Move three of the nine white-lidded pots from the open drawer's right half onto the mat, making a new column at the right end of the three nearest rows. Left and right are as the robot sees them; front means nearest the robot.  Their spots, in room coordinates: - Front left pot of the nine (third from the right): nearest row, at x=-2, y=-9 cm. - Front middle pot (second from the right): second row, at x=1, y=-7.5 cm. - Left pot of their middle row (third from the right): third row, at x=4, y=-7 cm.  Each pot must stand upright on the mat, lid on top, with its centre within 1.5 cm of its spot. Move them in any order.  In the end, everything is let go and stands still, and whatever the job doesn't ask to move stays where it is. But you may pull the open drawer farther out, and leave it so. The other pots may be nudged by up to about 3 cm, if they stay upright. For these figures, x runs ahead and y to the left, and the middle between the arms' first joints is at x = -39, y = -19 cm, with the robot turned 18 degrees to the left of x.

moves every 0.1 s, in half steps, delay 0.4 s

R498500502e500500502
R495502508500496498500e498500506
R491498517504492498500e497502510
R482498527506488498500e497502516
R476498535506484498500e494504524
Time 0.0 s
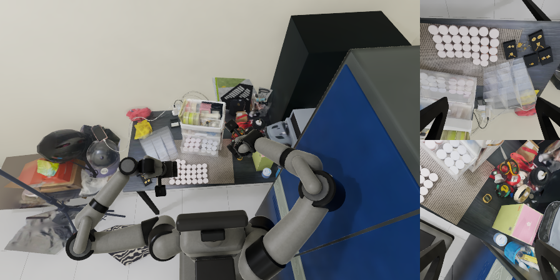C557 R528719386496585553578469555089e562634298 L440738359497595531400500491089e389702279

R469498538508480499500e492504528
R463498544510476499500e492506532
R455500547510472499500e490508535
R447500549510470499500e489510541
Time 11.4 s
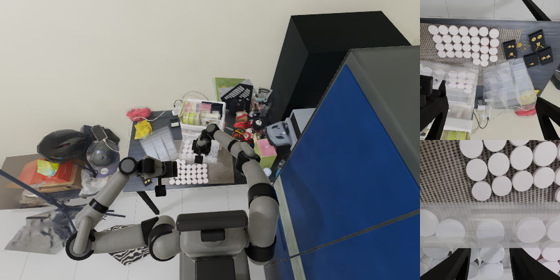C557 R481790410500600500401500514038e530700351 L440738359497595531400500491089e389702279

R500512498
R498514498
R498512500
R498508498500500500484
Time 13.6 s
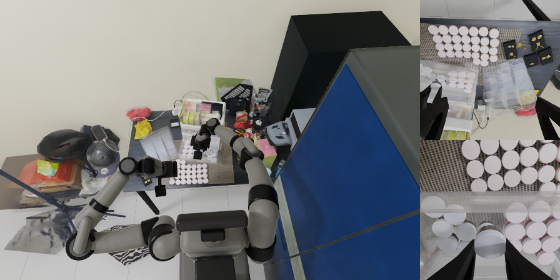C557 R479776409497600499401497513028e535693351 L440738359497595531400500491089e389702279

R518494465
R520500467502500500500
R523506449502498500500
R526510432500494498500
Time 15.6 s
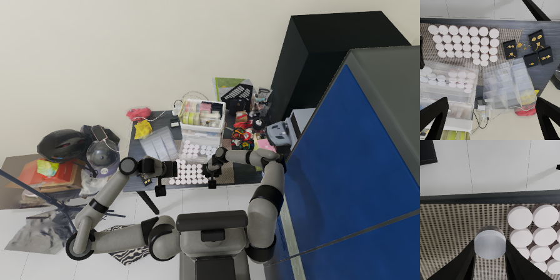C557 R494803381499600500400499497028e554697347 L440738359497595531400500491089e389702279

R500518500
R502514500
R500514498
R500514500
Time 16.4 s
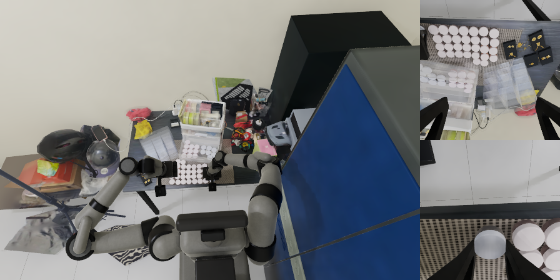C557 R494811380500600500400500497028e551703347 L440738359497595531400500491089e389702279

hold
hold
R506498502502500500514
R514496503502500500508
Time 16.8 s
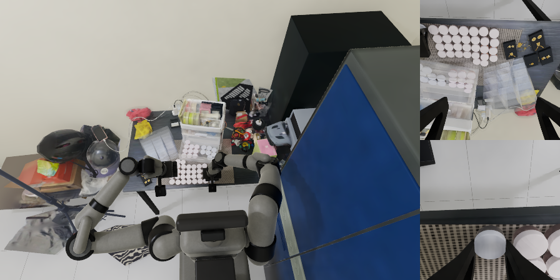C557 R494813380500600499400500497028e551704347 L440738359497595531400500491089e389702279

R512466503
R510438501
R508402507500506498500
R511384509502510496500
R513378515504512496472
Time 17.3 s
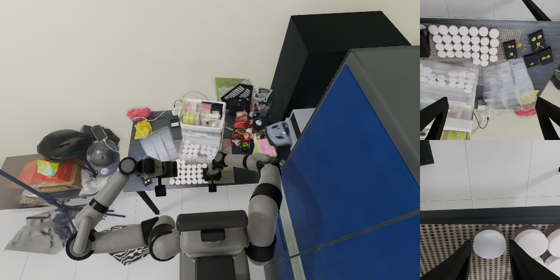C557 R494812380499600499400499496037e552703347 L440738359497595531400500491089e389702279

R511376519504512496472
R505414542508512497487
R500452564512510497500
R499474570512510497500
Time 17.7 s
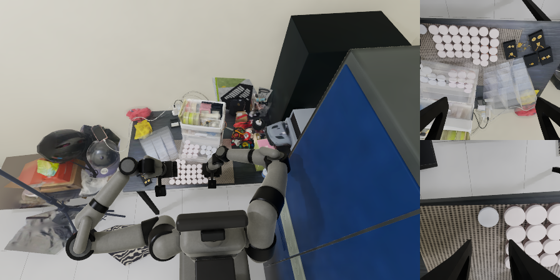C557 R494794379498600498400498499029e557691346 L440738359497595531400500491089e389702279

R494488566510506495500
R487492571512504497500
R486502567512504497500
R491506540506502498500
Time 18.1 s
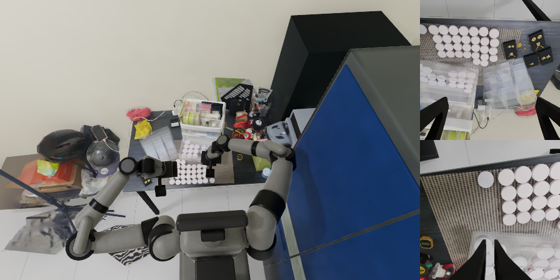C557 R494778388498600505400498507008e558682345 L440738359497595531400500491089e389702279

R489508541506502498500
R488512557508504497500
R486512563510506499500
R484510533
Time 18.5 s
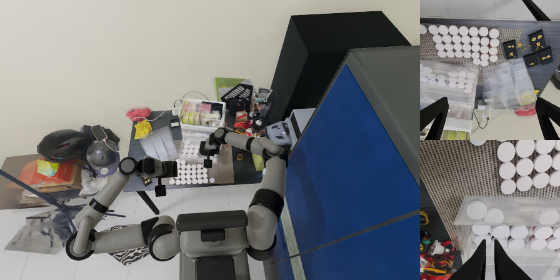C557 R492776402501599513401499510008e553684347 L440738359497595531400500491089e389702279

R489524509
R496536502
R500540500500500500500
R498532500
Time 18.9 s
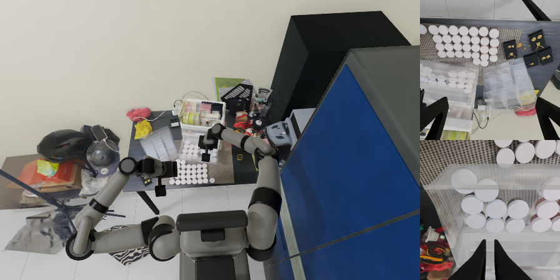C557 R490777414503598520401500513008e546688350 L440738359497595531400500491089e389702279

R498522502
R498518502
R498514502500502500500
R498514500
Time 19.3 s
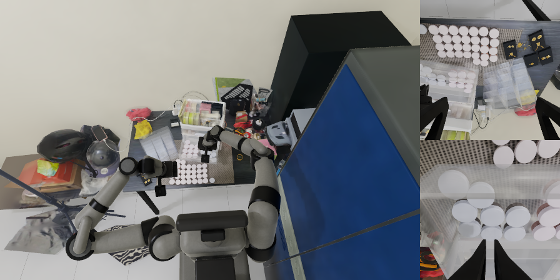C557 R490784416502598520401500513008e543692350 L440738359497595531400500491089e389702279

R498514500
R500514502
R500512502
R500506502
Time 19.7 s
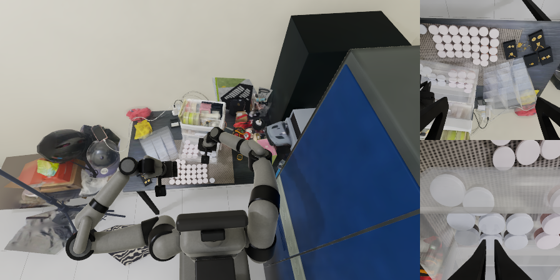C557 R489787416503598520401500513008e541695350 L440738359497595531400500491089e389702279

hold
hold
hold
R498506500
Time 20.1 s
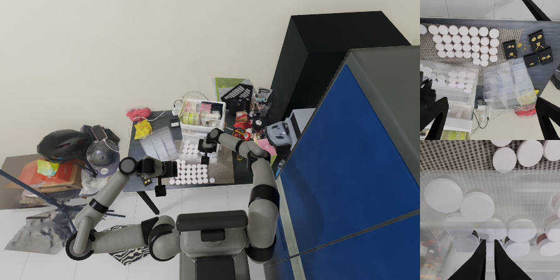C557 R489790416503598520401500514008e540696350 L440738359497595531400500491089e389702279

R494512502
R498516498
R502518496
R514512497
R524506498
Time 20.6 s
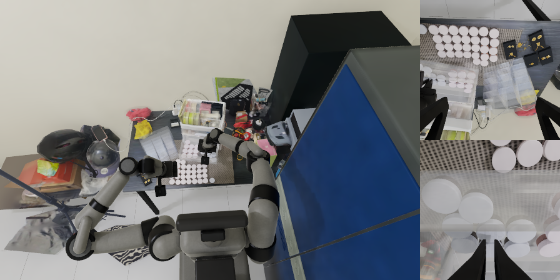C557 R489790416503598520401500514008e540697350 L440738359497595531400500491089e389702279

R528504496
R538504496
R530506498
R520506497
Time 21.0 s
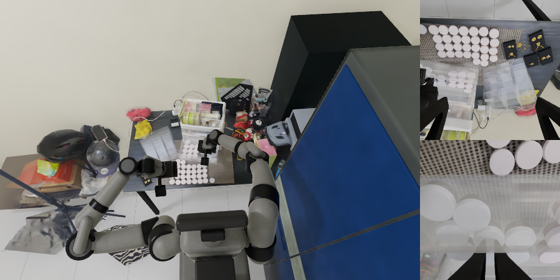C557 R489792416502598520401499513008e539698350 L440738359497595531400500491089e389702279

R512488497
R510470497
R484472499502500496532
R464478506504500496532
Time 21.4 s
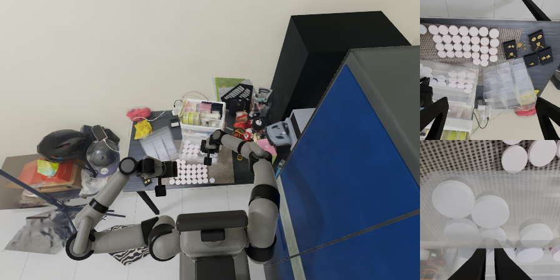C557 R492792416501598521401499513008e542697350 L440738359497595531400500491089e389702279

R462490500502500498518
R464494500
R476496504
R480498503
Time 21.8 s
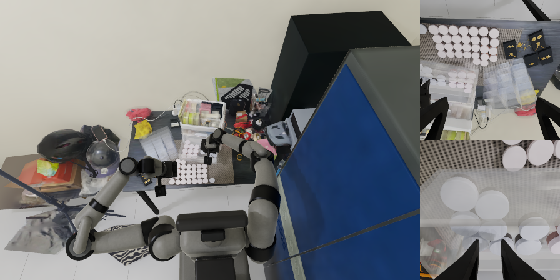C557 R492789416502598521401499514029e543695350 L440738359497595531400500491089e389702279

R478500499
R484502499
R492500501
R498508502
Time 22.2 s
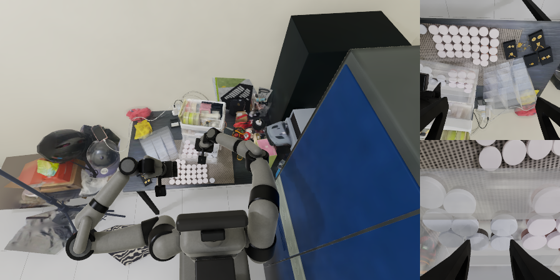C557 R484787416502598522401499513039e538696351 L440738359497595531400500491089e389702279

R502512502
R504516500
R502514498
R500506498
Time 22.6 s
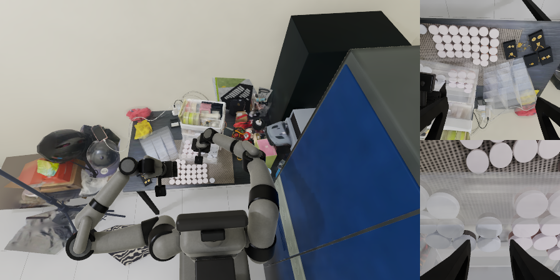C557 R480787416502598522401499513039e536696351 L440738359497595531400500491089e389702279

hold
hold
hold
R500504502
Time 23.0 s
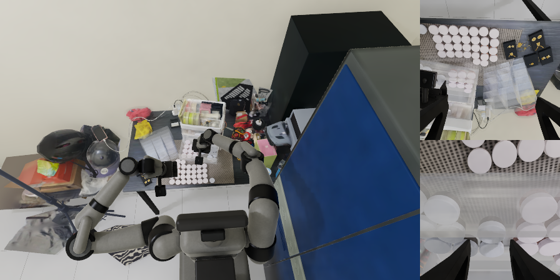C557 R481790417503598522401500514039e534698351 L440738359497595531400500491089e389702279

R498510504
R498514502
R498516496
R498510496
R500512498
R500514500
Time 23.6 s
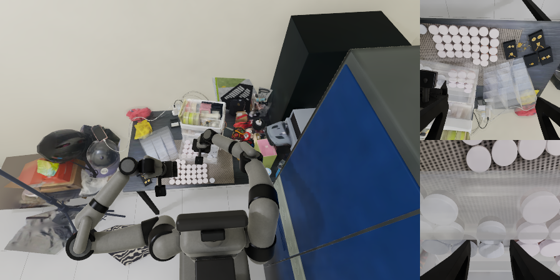C557 R481791417503597522401500514039e533699351 L440738359497595531400500491089e389702279

R500514498
R498506498500500500484
R498502500502500500484
R498500500502500500492
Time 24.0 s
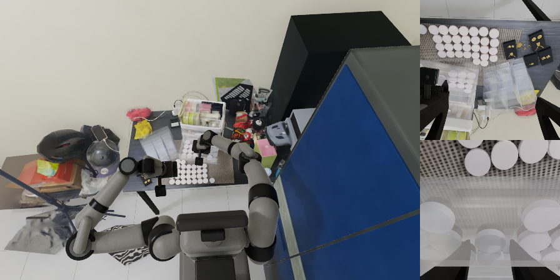C557 R481793417503597522401500514039e532700351 L440738359497595531400500491089e389702279

R500500500500500500495
R500500498500498500495
R502500500500500500495
R502500500500500500505
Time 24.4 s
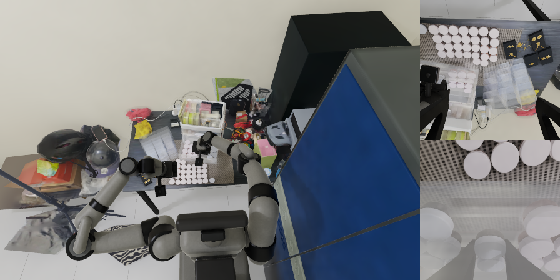C557 R481794417503597522401500514028e532701351 L440738359497595531400500491089e389702279

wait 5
R504472500
R508442501
R512408505
R513388511
R518408477512502495500
R524432443518500495500
